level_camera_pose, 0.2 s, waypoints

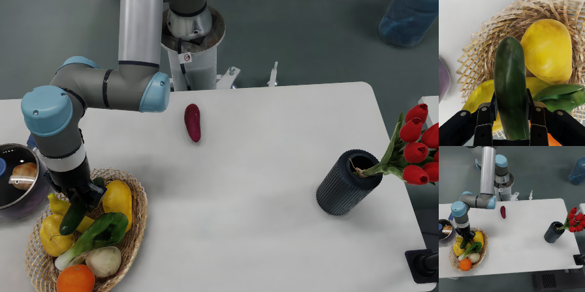R -307 769 257, -9 97 -23, 93 0 -36, 40. Camera 858, 1 88 47, 100 -1 0
R423692314491597477593500464040

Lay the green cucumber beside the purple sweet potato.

R424680317491597476594500465000
